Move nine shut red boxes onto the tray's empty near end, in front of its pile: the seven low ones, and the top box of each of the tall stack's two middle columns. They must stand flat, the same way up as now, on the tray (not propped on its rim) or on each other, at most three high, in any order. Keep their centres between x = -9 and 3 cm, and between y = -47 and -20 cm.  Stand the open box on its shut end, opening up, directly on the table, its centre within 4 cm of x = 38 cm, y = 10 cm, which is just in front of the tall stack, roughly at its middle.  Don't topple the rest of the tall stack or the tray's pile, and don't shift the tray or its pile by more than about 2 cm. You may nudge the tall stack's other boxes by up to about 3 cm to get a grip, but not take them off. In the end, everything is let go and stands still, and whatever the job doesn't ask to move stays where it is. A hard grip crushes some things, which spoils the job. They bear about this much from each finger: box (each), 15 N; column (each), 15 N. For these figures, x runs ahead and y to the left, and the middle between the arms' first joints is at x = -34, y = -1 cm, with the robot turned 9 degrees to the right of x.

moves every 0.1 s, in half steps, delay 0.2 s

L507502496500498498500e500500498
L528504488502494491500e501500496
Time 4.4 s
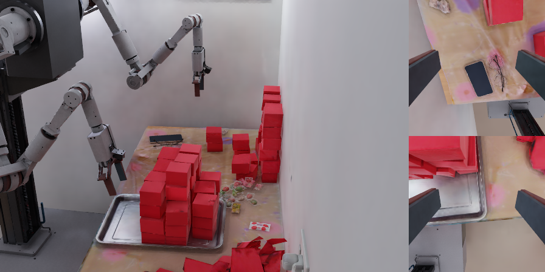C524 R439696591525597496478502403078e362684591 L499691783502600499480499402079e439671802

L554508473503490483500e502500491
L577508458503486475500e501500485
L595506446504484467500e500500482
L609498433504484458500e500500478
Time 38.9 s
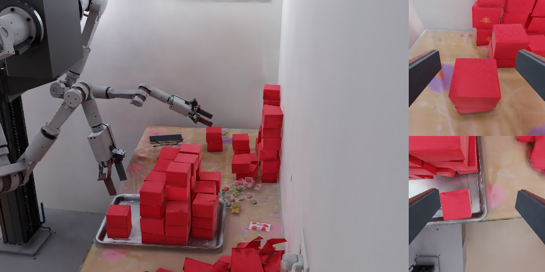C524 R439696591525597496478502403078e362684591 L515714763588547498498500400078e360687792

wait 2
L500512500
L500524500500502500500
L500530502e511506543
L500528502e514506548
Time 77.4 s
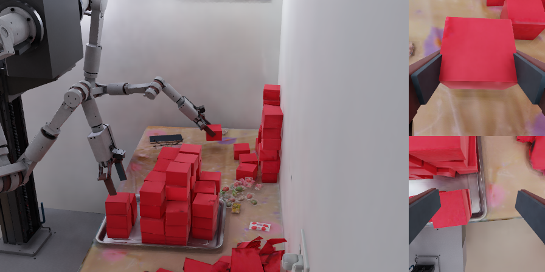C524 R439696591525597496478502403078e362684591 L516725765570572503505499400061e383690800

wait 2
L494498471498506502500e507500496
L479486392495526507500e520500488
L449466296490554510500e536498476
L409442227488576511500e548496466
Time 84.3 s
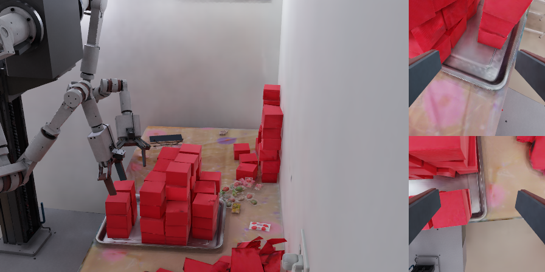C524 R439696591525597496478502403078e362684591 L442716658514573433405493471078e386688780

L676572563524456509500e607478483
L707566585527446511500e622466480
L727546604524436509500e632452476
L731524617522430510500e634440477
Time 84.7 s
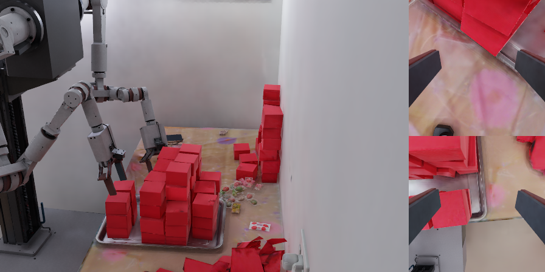C524 R439696591525597496478502403078e362684591 L472731669524585452417492444078e404684777

L721498627518426509500e630430476
L703476629511426506500e618424480
L673462621507432505500e605420483
L642454608505438505500e591422484
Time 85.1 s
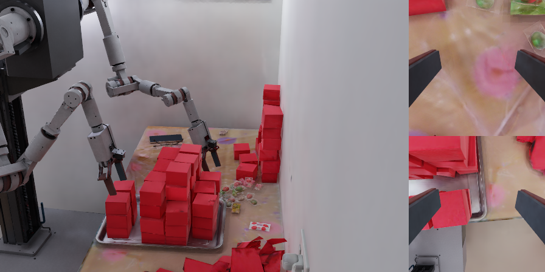C524 R439696591525597496478502403078e362684591 L518736695534592482458498409078e430672773

L609454588503448504500e573430488
L576462564500462502500e551446492
L542474537498478500500e528468496
L515488513500492500500e510488498
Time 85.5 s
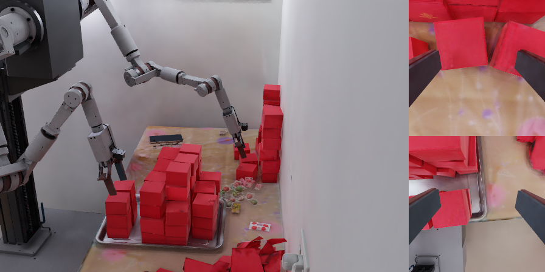C524 R439696591525597496478502403078e362684591 L545728716535594500500500400078e447658770

hold
hold
hold
hold
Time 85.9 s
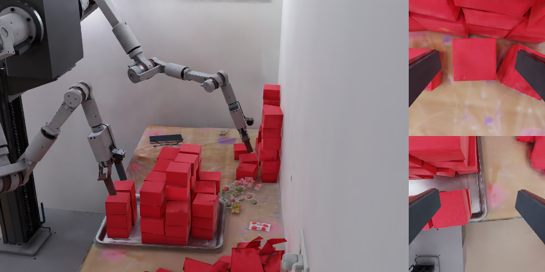C524 R439696591525597496478502403078e362684591 L549725719535594502506500400078e451654769

L500512502
L499524504500498500500
L497528507
L497530507e508500519
L498528509500498500500e513498522
L500526512
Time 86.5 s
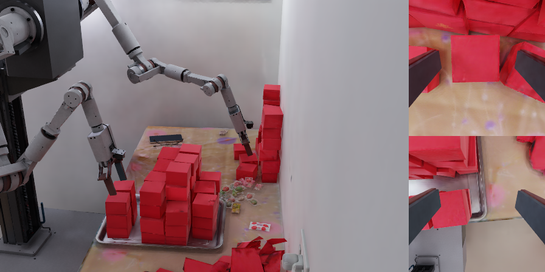C524 R439696591525597496478502403078e362684591 L548731718535594501507499400078e450655770

L499518506
L498518502
L500524500
L500526500e512492508
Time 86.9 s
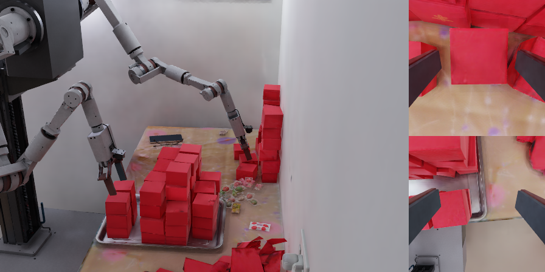C524 R439696591525597496478502403078e362684591 L549735720535594502508499400078e451655772

L500524498500500500495e514488507
L502524498502500500495
L502516498500500500495
L500504500500500500495
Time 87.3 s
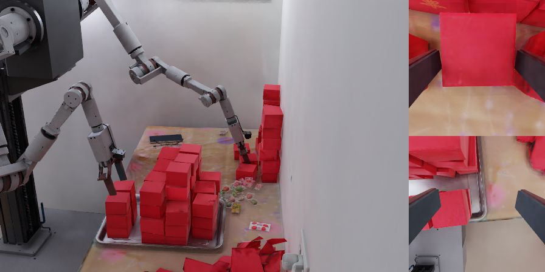C524 R439696591525597496478502403078e362684591 L548741720534594502508499400076e452655773

L500500500500500500495
L500500500500500500495
L500500500500500500495
L500500500500500500495
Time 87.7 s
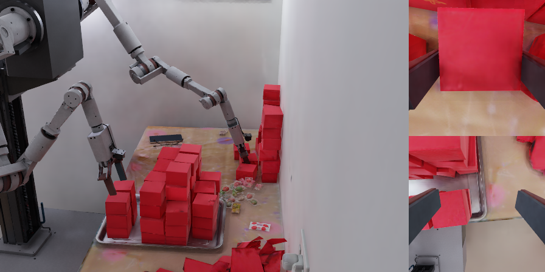C524 R439696591525597496478502403078e362684591 L548743720534594503508500400069e452654773

L500500500500500500495
L500500500500500500495
L500500500500500500495
L500500500500500500495
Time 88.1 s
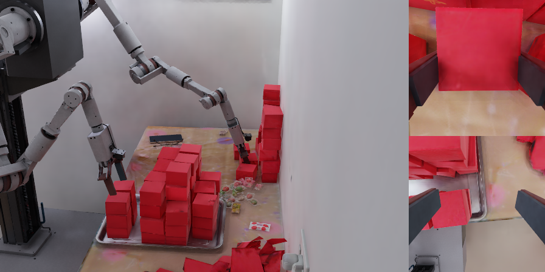C524 R439696591525597496478502403078e362684591 L548743720534594503508500400063e452654773

hold
hold
hold
hold
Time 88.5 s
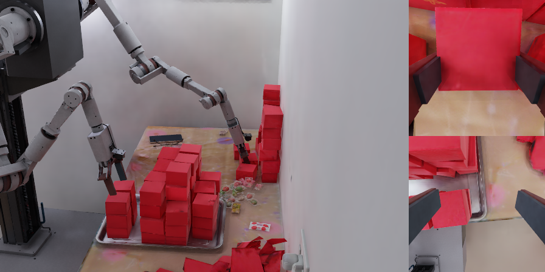C524 R439696591525597496478502403078e362684591 L548743720534594503508500400060e453654773

L500480500500500500495
L500460500500500500507
L502424500e517490523
L502398500e524484528
L506434501
L504482499
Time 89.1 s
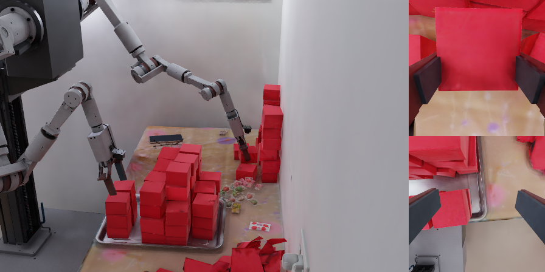C524 R439696591525597496478502403078e362684591 L547731720533594503508500400060e454654775

hold
hold
hold
L495500495500504500500e498502500
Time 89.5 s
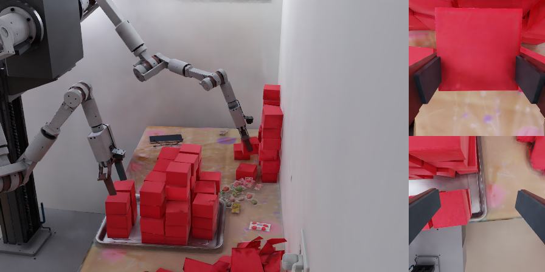C524 R439696591525597496478502403078e362684591 L549724719535594502508499400060e456652777

L482502481502514500500e491512506
L462506463502528498500e482526512
L436508443501542496500e472540522
L411510432501554496500e463550528
L384510421501562496500e453554530
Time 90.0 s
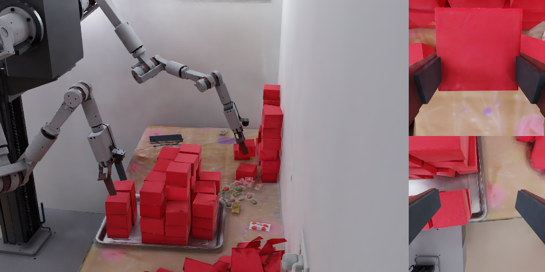C524 R439696591525597496478502403078e362684591 L541725712537593496488500401060e452657780

L357508414499568496500e445558533
L329502412497574496500e438558537
L310494417493574495500e434556540
L297484424491574496500e431554540
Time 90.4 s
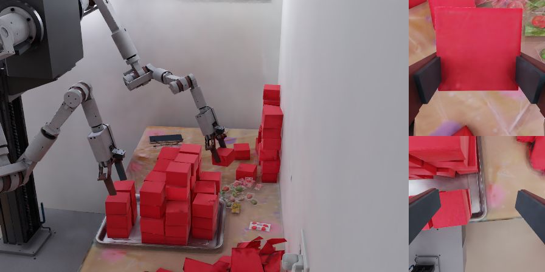C524 R439696591525597496478502403078e362684591 L512725694533592478441502419060e441668786

L294476437489570496500e432548538
L302466450485564497500e434540536
L320462467485556497500e440534534
L349462479485544497500e451526528
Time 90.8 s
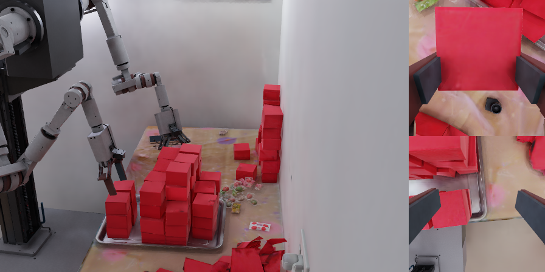C524 R439696591525597496478502403078e362684591 L475721681522588458411501455060e430677792

L388468490489532498500e464518522
L434480497494518499500e478510511
L475492497498506500500e491504504
L496500499
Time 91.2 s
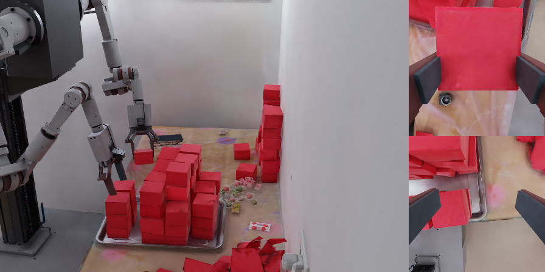C524 R439696591525597496478502403078e362684591 L445713677508583445401499485060e420683798

hold
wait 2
L498506492e499500494
L500522471504504499500e500498467
L499542445510508500500e498494431
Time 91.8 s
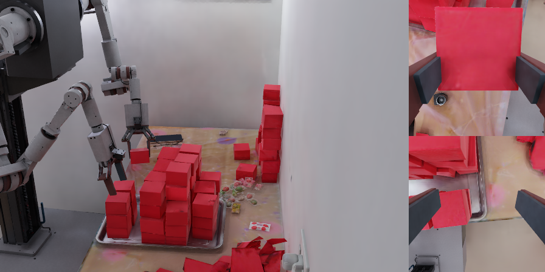C524 R439696591525597496478502403078e362684591 L445714677508583445401499485060e419683797

L497552421515512501500e499488400
L490554408518514500500e497480384
L483548405518514500500e494472379
L476540411516516501500e491466385
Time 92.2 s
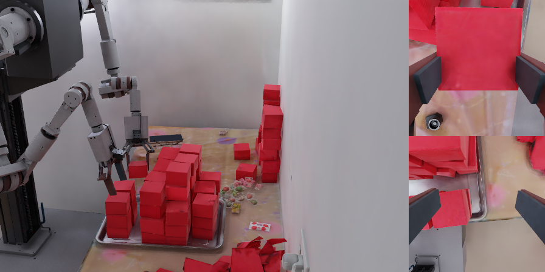C524 R439696591525597496478502403078e362684591 L444723665504588453400500492060e419681783

L473528426515516501500e493464402
L477518444511512502500e493468422
L485508464506508501500e495478452
L493502485e498490480
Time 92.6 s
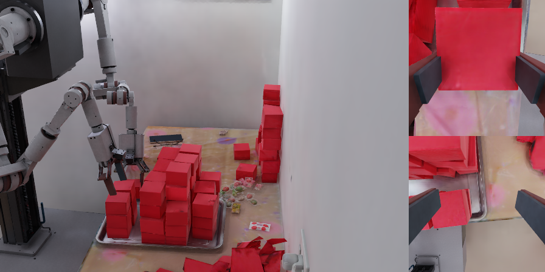C524 R439696591525597496478502403078e362684591 L439732648499593464400500503060e417675761

L499498496
hold
hold
hold
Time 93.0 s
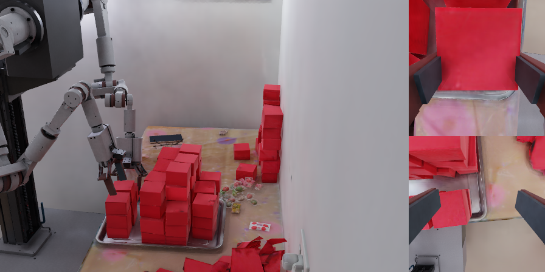C524 R439696591525597496478502403078e362684591 L438732645498594465400500506060e417672756

L500512498
L499524494
L499528494
L499528494e478504490
L499528494e476504491
L495522495
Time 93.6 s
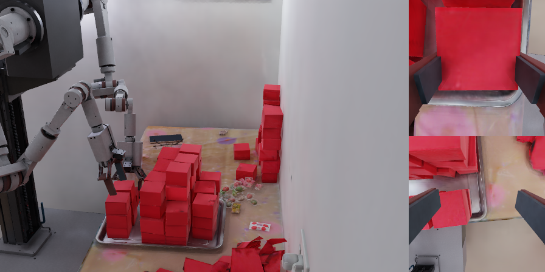C524 R439696591525597496478502403078e362684591 L439737644499594465400501506060e416672755

L499516496
L500508498500500500519
L500502500500500500519
L500500500500500500515
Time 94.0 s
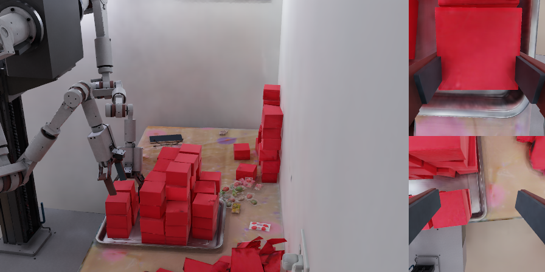C524 R439696591525597496478502403078e362684591 L438741643498594466400500506062e414673754

hold
hold
hold
hold
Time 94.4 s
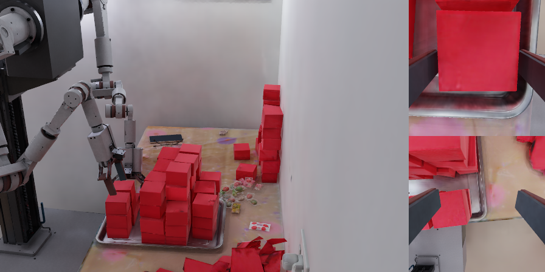C524 R439696591525597496478502403078e362684591 L438741643498594466400500506078e414673755

L502454508
L501408516
L504404540
L505418566
L505424578
L505424578
